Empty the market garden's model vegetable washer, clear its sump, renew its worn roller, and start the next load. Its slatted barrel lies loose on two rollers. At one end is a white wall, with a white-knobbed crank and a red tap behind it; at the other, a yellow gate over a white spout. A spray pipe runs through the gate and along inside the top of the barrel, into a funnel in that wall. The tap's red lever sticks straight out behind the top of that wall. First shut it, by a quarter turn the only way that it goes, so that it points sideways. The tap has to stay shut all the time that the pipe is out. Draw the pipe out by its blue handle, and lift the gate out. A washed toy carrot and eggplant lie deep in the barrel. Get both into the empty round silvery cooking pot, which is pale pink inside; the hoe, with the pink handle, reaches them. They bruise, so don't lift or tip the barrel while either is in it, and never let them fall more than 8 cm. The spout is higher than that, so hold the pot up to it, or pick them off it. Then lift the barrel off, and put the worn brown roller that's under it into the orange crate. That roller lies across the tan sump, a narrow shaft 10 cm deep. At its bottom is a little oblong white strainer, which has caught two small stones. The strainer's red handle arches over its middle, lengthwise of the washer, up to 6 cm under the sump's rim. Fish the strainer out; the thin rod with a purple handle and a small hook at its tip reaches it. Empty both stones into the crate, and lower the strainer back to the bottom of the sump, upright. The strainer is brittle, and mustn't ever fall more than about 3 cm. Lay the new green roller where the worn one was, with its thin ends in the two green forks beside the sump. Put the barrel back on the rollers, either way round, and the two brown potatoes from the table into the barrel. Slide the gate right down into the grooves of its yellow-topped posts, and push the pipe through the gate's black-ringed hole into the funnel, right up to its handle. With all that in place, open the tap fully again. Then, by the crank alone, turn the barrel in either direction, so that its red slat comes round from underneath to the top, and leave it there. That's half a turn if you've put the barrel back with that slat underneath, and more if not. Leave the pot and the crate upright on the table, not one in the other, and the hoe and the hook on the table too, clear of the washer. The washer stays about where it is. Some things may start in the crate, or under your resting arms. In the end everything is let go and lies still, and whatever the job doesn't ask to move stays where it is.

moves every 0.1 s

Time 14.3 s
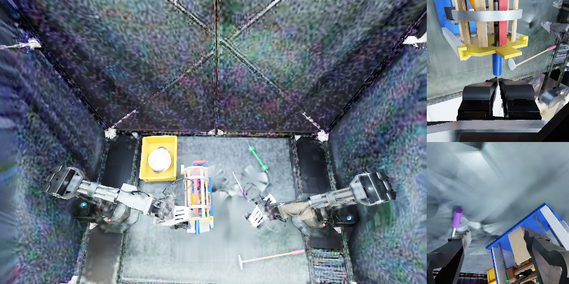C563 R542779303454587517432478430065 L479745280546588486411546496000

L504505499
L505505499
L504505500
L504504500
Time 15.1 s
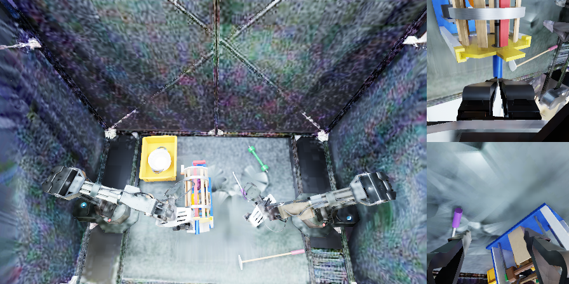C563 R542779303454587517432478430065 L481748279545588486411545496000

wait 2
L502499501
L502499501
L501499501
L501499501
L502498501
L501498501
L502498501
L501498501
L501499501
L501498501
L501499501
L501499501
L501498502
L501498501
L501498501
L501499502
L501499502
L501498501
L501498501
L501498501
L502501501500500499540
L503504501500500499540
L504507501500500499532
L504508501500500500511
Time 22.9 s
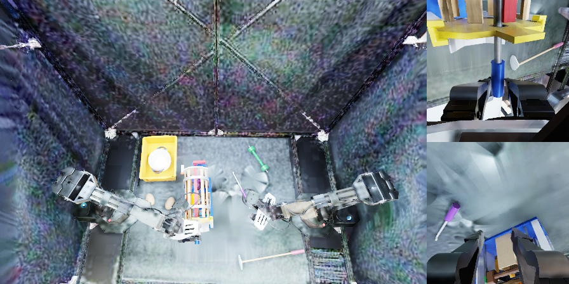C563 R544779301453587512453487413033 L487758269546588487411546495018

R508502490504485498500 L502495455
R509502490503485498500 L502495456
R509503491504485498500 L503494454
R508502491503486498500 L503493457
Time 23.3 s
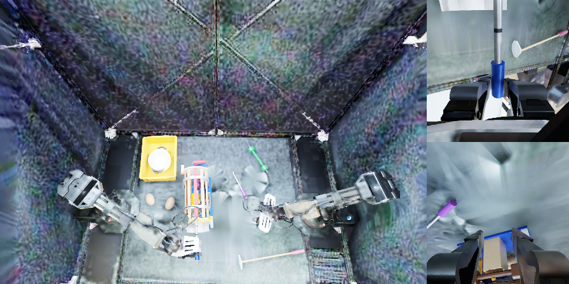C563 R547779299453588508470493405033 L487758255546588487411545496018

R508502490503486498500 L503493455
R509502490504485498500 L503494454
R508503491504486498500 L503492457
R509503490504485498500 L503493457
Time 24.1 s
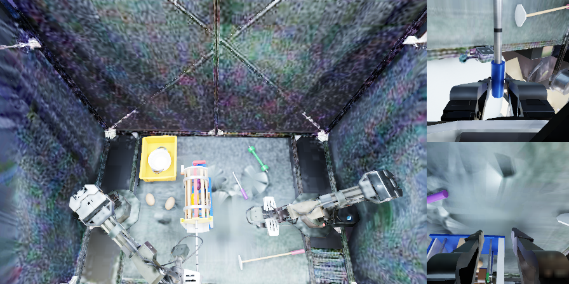C563 R551778295455589501505504400033 L489759229545588488411545496018

R508503491503486498500 L503490459
R510504490504485498500 L501490457
R511504490504483497500 L501490456498500499490
R509503490503486498500 L500490463
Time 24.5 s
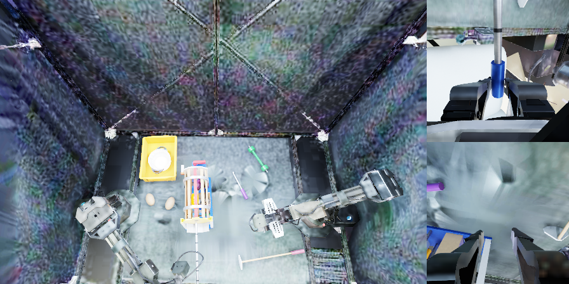C563 R553778293456590498524509403033 L489759216544589488410544496018

R509504491503486498500 L486496471497499501490
R510504490504484498500 L474499478496498503490
R509504491503486498500 L475499483496499503490
R509504492502488498500 L468503490497500505490
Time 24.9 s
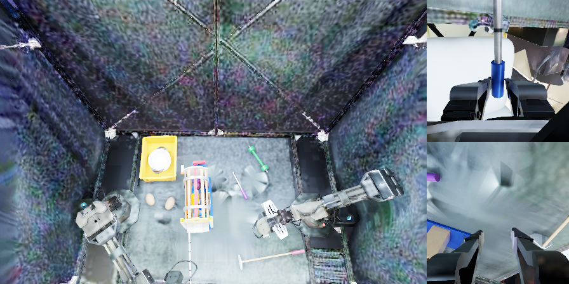C563 R555779291458591495540513410033 L482762209540591487408539494018

R509504492502488498500 L464505498497500506490
R510504492503486498500 L460504501497499507490
R508504493502490498500 L470497499496500504490
R508504493502490498500 L470498503497501504490
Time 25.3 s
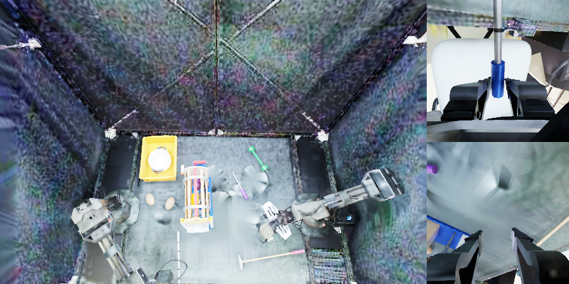C563 R556779289460591492553516417033 L471768211531594487405531493018

R508504492502489498500 L467500508497501505490
R509504491503487498500 L463502512497501506490
R508503492502490498500 L471498507497501504490
R508504493502490498500 L472500509498502504490
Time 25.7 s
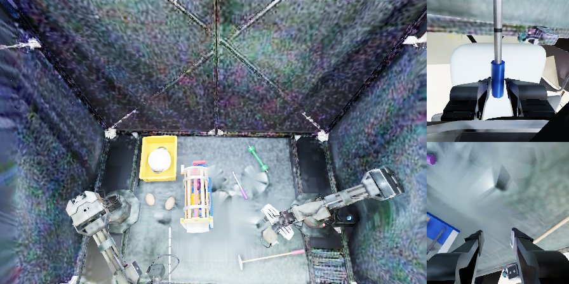C563 R558779288461592490564519425033 L461771215524596487403523494018

R508504493502488498500 L469503512498502504490
R509504492502486498500 L465505515498502505490
R508504493501491498500 L473502510498502503490
R509504493501491498500 L473504511498502504490
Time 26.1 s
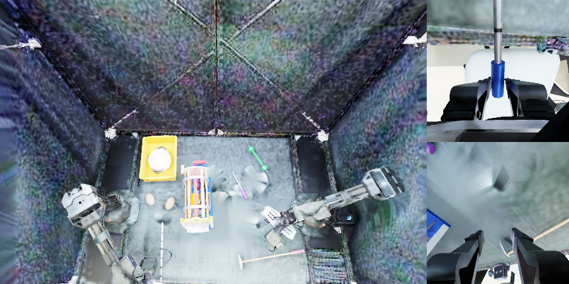C563 R559779286463592488573521435033 L451775221517598486402517494018

R509504493502488498500 L470506514498503505490
R510505492502486498500 L465508516498503505490
R508505494502490498500 L474504511498503503490
R509505493501491498500 L473507511498503504490
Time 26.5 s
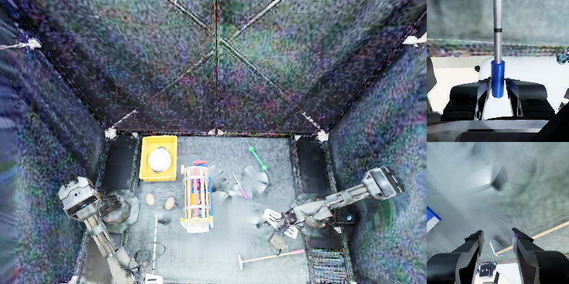C563 R561779285465593486582522447033 L442779227511598485401510497018

R509504493502489498500 L471509514498503505490
R510504492502487498500 L467512517498503505490
R509504493501490498500 L474508511499502504490
R509504493501490498500 L474510511499502504490
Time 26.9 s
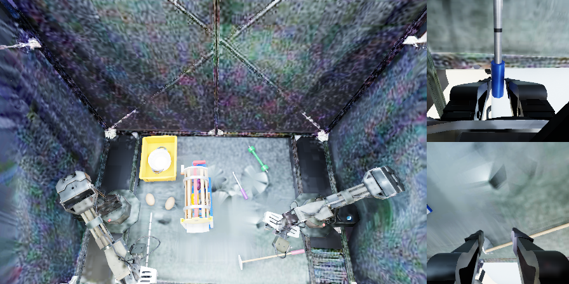C563 R562779284468593484588524459033 L433784233504599485400504499018

R509504493502488498500 L472514514499502504490
R510504492502486498500 L468516516498503505490
R508504493501490498500 L475511511499503504490
R509505493501489499500 L479518509499502503490
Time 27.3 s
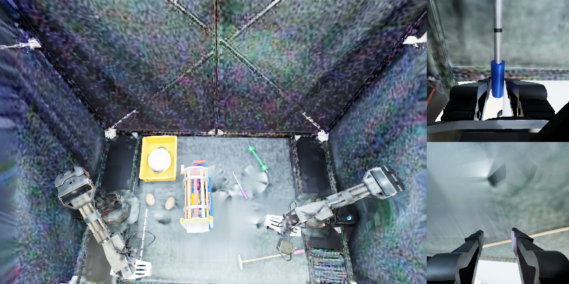C563 R564779282470594482593524473033 L424789238499599484400499501018

R511505492502485498500 L481527509499502503490
R510504492502486498500 L483526507499501503490
R511504491502484498500 L489527503
R513505490503481498500 L494529500
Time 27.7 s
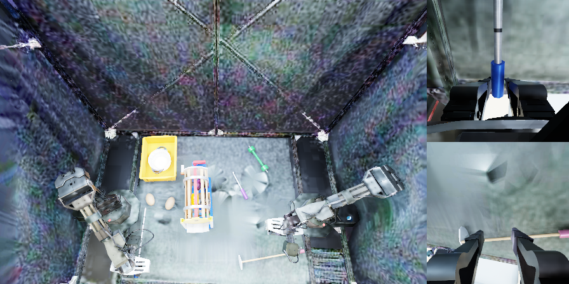C563 R566779281474594481596525492033 L420798240496599483400496502018

R514505490503479498500 L496521499
R515505490503478498500 L497510500
R515505490502478498500 L497504500
R515505490502478498500 L497503500
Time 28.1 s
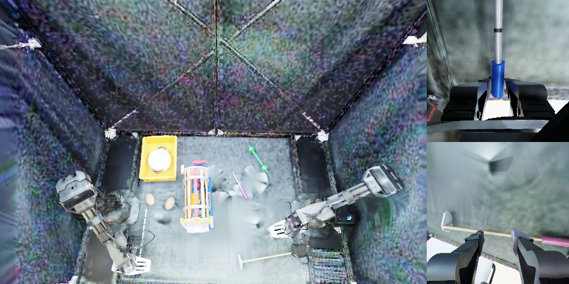C563 R569780278479595478595526520033 L420801240496598483400496502018

R515505490502478498500 L497502499
R515506490503478498500 L497502500
R515506491502478499500 L497502500
R515506491502478498500 L497502500
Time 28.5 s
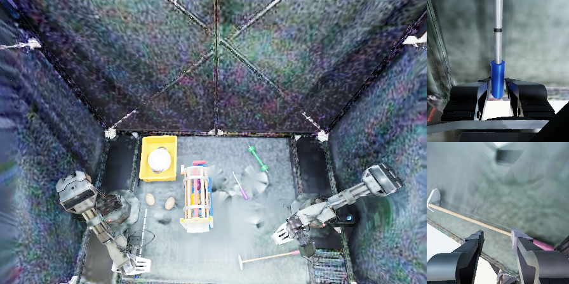C563 R572780275484596476585526546033 L420801240496598483400496502018

R514506492502479498500 L497502499
R514506492502478498500 L497502500
R514506492502478498500 L498501499
R515506492502478498500 L498501499
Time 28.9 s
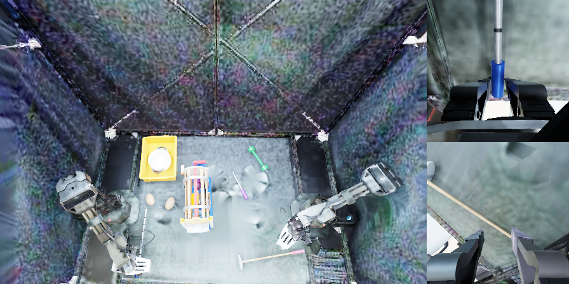C563 R575781273489596476569525568033 L420801240496598483400496502018

R515506492502478498500 L498501500
R515506491501478498500 L498501500
R516507492501478498500 L498501499
R517507492501478498500 L498501500
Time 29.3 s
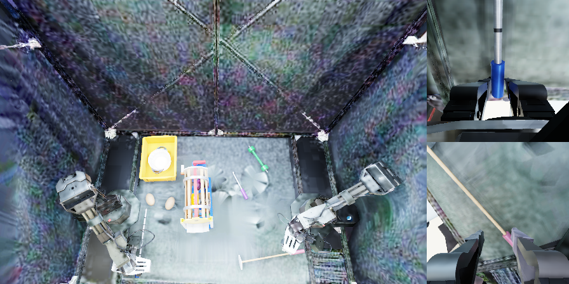C563 R578781271494597475547524585033 L420801240496598483400496502018

R519508493501477498500 L498501499
R521509494501477498500 L498501499
R523510494501478497500 L498501499
R525510495501478497500 L498501499
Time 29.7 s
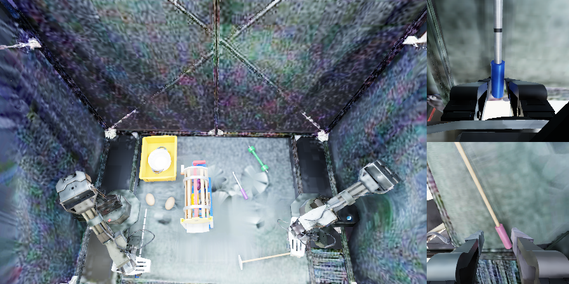C563 R583783269500597476521524595033 L420801240496598483400496502018

R526511495501477498500 L498502500
R527512496500477498500 L498501499
R527516496500479497500
R524517496500483497500
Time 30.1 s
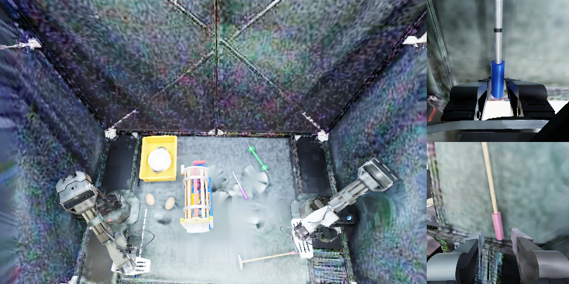C563 R589786267506597476495524597033 L419802240496599483400496502018

R521517496500487497500
R516513498501492497500
R512513499501496497500
R509514498501498497500
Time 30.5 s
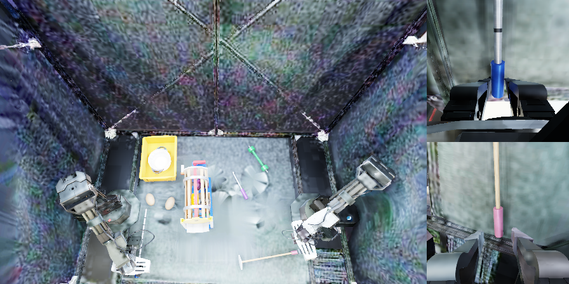C563 R592789266508597476486524596033 L419802240495599484400496503018

R508514499501499497500
R508512499501499497500
R508511500501499497500
R508511499501499497500
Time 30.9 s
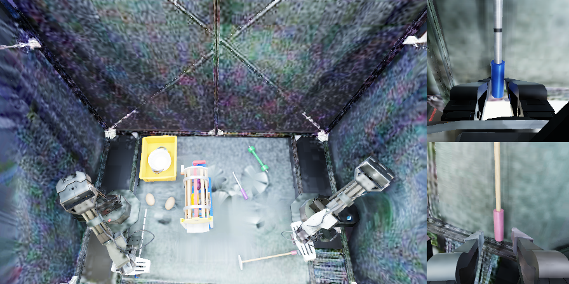C563 R592792265508597476486525596033 L419802240495599484400496503018

R509512500501499497500
R508511499501499497500
R508509500501499497500
R508506501501499497500
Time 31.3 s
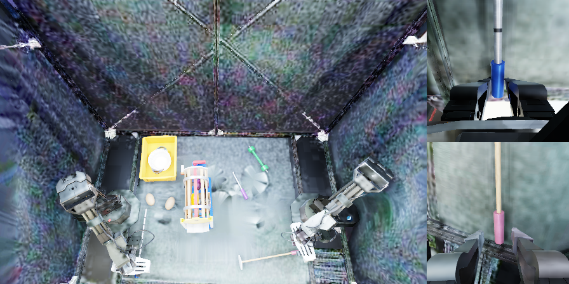C563 R593794265508597476485525596033 L419802240495599484400496503018

R507505501501499497500
R507505501501499497500
R507505502502500497500
R507504502501500497500
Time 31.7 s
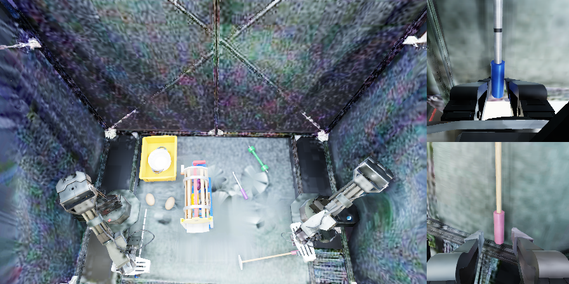C563 R593794264508597476485525596033 L419802240495599484400496503018

R508504502501500497500
R507504501501500497500
R507504502501500497500
R506504502501500497500
R507504502501500497500
R507504502501500497500
R507504502501500497500
R507504502501500497500
R507504502501500497500
R507504502502500497500
R507504502501500497500
R505504501
R505504501
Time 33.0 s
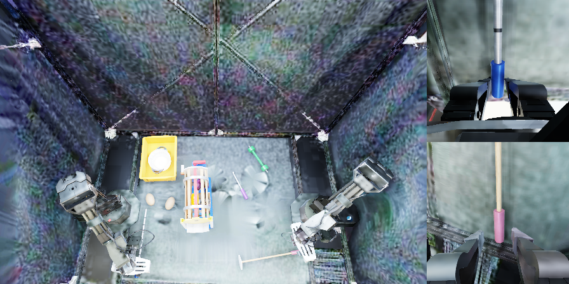C563 R593794265509597476485525596033 L419802240495599484400496503018

R504503501
R504503501
R504503502
R504503501
R504503501
R504503501
R504503501 L500504499
R504503502 L500507497
R504503501 L501508496
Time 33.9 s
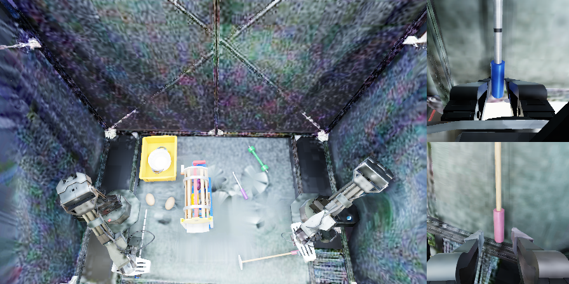C563 R594794265510597476485525596033 L419803240495599484400496503018

R503502501 L500507497
R503502501 L500506498
R503502501 L500506498
R503502501 L500506499
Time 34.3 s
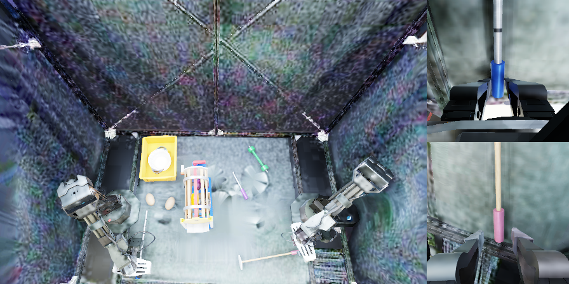C563 R594794265510597476485525596033 L419805239495599484400496502018

R503502501 L499507500
R503502501 L499505500
R503502501 L499503500
R503502501
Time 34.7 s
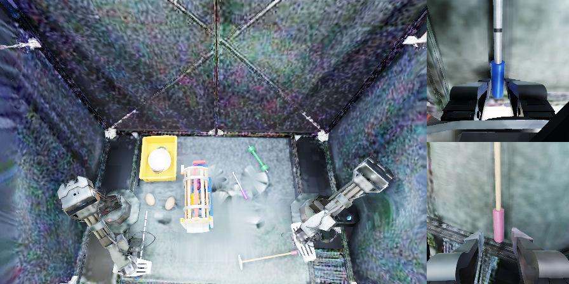C563 R594795265510597477485525596033 L419806239496598483400496502018

R503502501
R503502501
R503502501
L499502501
L499502501
hold
L499501501500501500519
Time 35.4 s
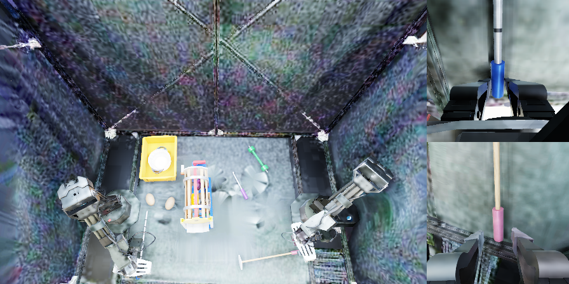C563 R594795265510597477485525596033 L419806239496598483400496502019

L500501501500501500519
L499502502501500500516
L499502502
L499502502
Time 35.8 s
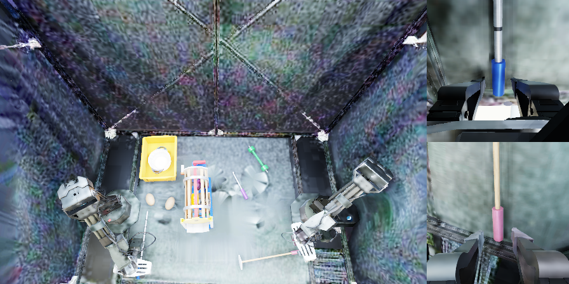C563 R594795265511597477485524596033 L420806238496598482400497503035

L499502502
L499502502
L498502502
L499502502
L498488501
L499476502
L504459503501503500500
L511447503500505498500
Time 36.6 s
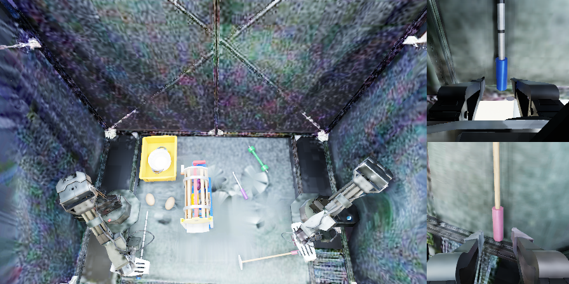C563 R594795265511597477485524596033 L419799240494599486400495506035

L524445510501511497500
L534447518502516496500
L539452523503518495500
L540453523503519495500
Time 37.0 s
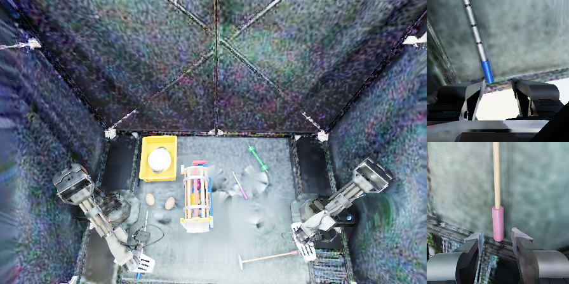C563 R594795265511597477485524596033 L428783247495599491404498527035

L540455523504519495500
L541456524504519494500
L541456525503519494500
L540457527503520494500
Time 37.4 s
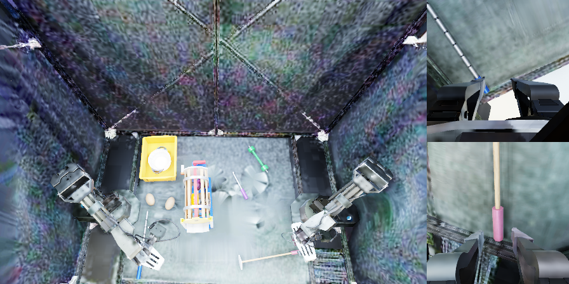C563 R594795265511597477485524596033 L439770255498600498415499552035

L540457527503519494500
L541458528504519494500
L540459528504519494500
L540460528504519494500
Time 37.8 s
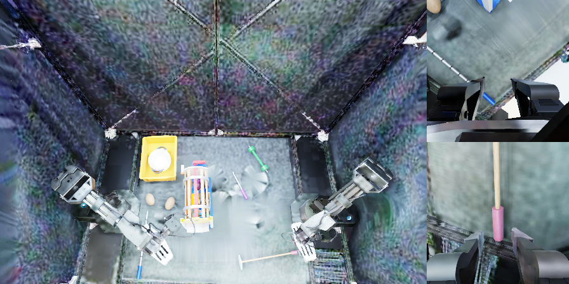C563 R595795265511597477485524596033 L451758265502600503432500573035

L540460528503519493500
L540459529503519493500
L540460529504519493500
L539460530504519493500
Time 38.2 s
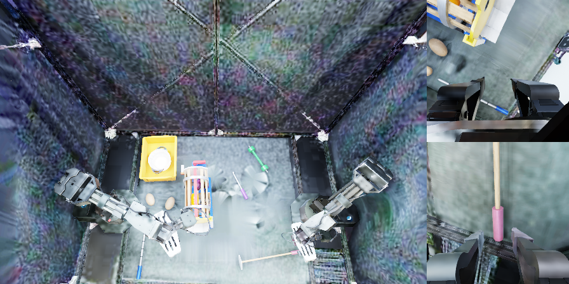C563 R595795265511597477485524596033 L463746274508599506454499589035

L538461530504519492500
L538462531504518492500
L537464530503518492500
L536465530503518491500
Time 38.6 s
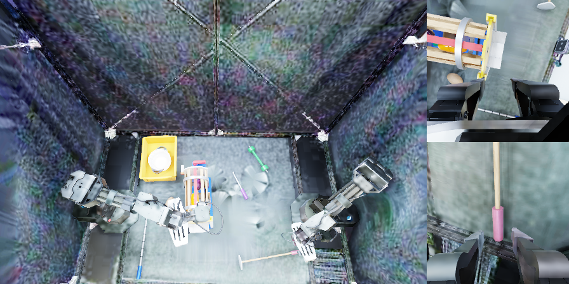C563 R595795265511597477485524596033 L475736284516598507478496598035

L530475526503515492500
L523485520502511493500
L518491515501508494500
L512491510500504495500
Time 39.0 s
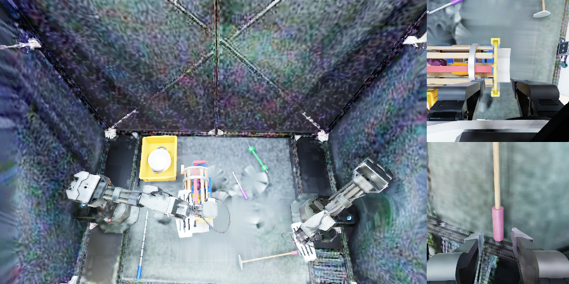C563 R595795265511597477485524596033 L482734290521597507493494600035

L507495506500501496500
L504497505500499496500
L503500504500499496500
L502501504500499497500
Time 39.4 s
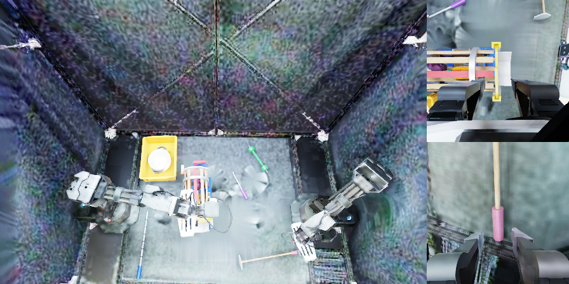C563 R595795265511597477485524596033 L484736290522597507494494600035

L501499504500499497500
L500498504500499497500
L500496504499499497500
L500495504499499496500
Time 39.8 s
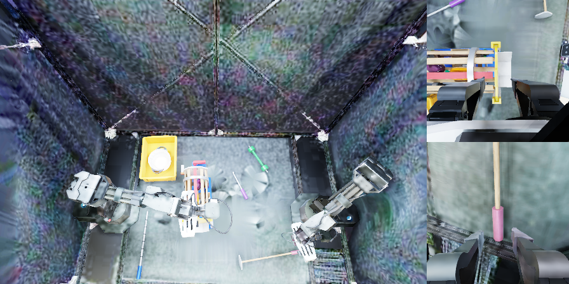C563 R595795265511597477485524596033 L484739290522597507494494600035

L500493505499499496500
L500492505499499497500
L500491505500499497500
L500490505500499497500
L500491505500499497500
L500490504500499497500
L500490505500499497500
L499491504500499497500
L500491504499499497500
L499491504500499497500
L500490504499499497500
L500490504499499497500
L500490505500499497500
L500490505500499497500
L500490504500499497500
L500490504500499497500
L500490504500499497500
L500490504500499496500
L500490503499499497500
L500491504499499497500
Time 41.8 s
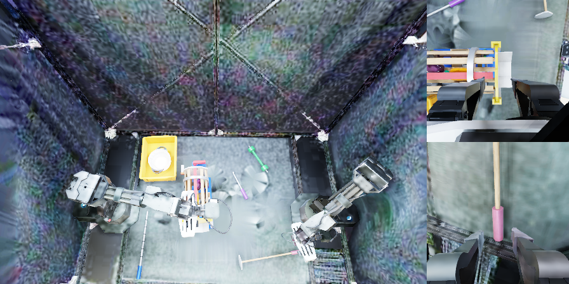C563 R595795265511597477485524596033 L484739290522597507494494600035

L500490503499499497500
L501490504500499497500
L500490505500499497500
L500490504500499496500
L501489504500499496500
L501499505500499496500
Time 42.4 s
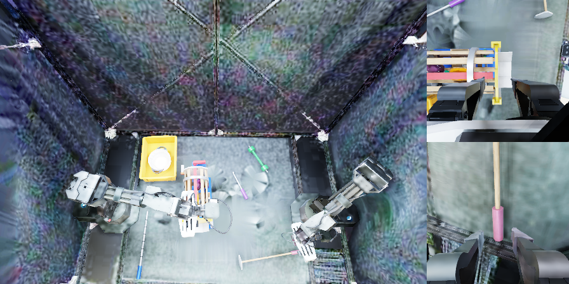C563 R595795265511597477485524596033 L484740290522597507494494600035

L501507505499499497500
L501505504499499497500
L501504505499499497500
L501504505500499496500
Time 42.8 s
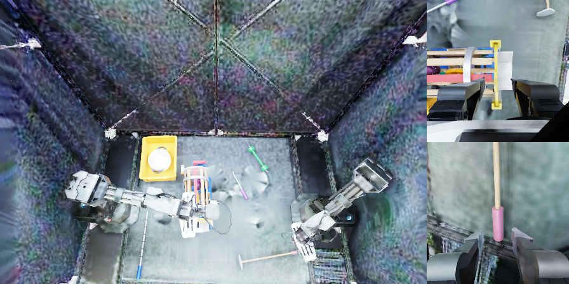C563 R595795265511597477485524596033 L484745290522597506495495600035

L501503504500499496500
L501500505500499496500
L501498504499498497500
L501497504500499497500
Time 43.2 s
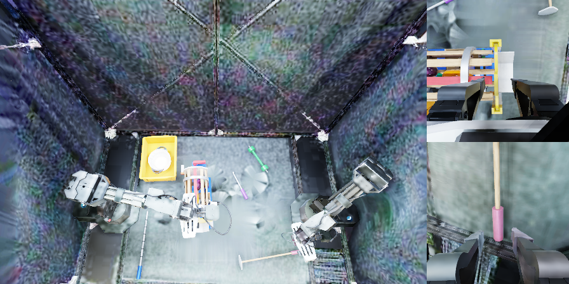C563 R595795265511597477485524596033 L484748291523597507495494600035

L501497504500498497500
L501497504500499497500
L501497504499498497500
L500497504499499497500
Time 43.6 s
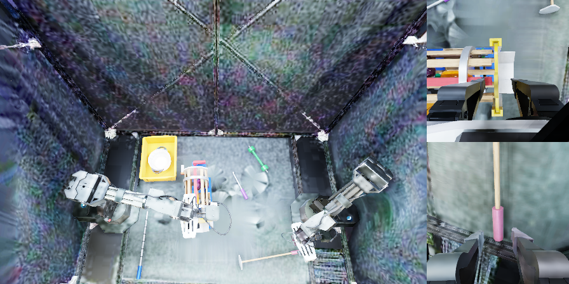C563 R595795265511597477485524596033 L484751291522597507495494600035

L501495504499499496500
L501492504499498496500
L501491505500498497500
L501490504500498497500
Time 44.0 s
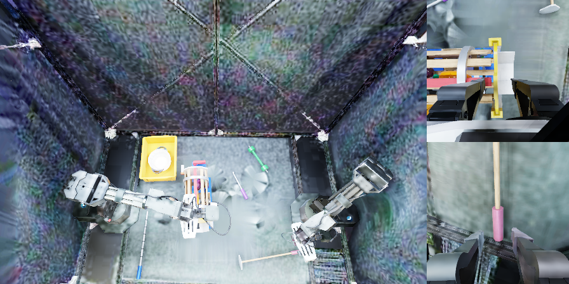C563 R595795265511597477485524596033 L484751291523597507495494600035

L501490504500498497500
L501490504500498497500
L501490504499499497500
L501490503499499497500
L501490504499498497500
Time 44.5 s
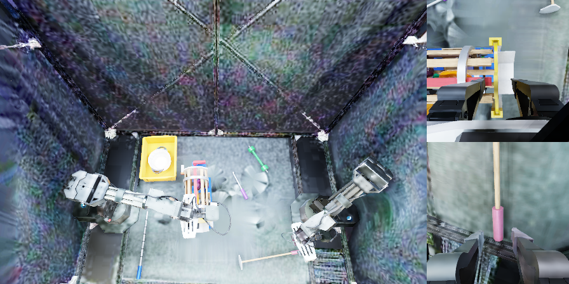C563 R595795265511597477485524596033 L484751291523597507495494600035

L501490504500498497500
L501490504500498497500
L501490504500499497500
L501490504499499497500
L501490503499499497500
L501490504499498497500
L502490504500498497500
L501490505500498497500
L502490504500499496500
L502490504499499496500
L502490503499499496500
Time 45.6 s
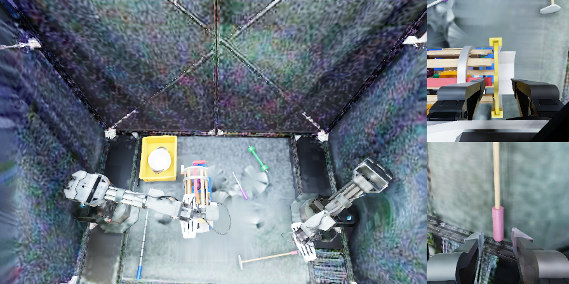C563 R595795265511597477485524596033 L484751291523597507495494600035

L501490503500499497500
L501490504500498497500
L501491504500498497500
L501489504499499497500
L501490503499499497500
